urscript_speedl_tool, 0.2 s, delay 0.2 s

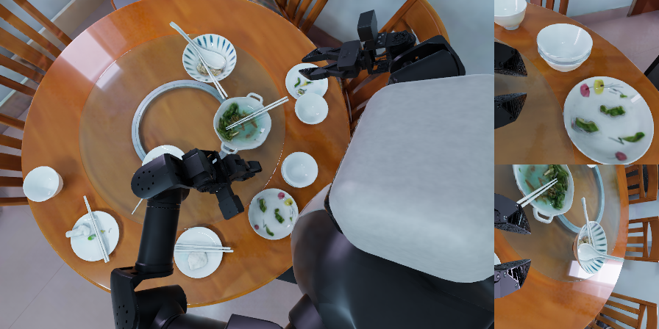R 176 651 435, -78 57 25, 29 -1 96, 35. L 28 738 114, 56 82 9, -73 54 -41, 21. Camera 855, 0 98 18, 100 0 0

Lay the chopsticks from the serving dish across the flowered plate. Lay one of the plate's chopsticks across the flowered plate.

speedl(in_tool([-0.022, -0.042, 0.048, 0.37, 0.04, -0.29]), a=5) # right
rq_move(161) # right
speedl(in_tool([-0.096, 0.135, -0.122, 0.38, -0.07, -1.00]), a=5) # left
rq_move(194) # left
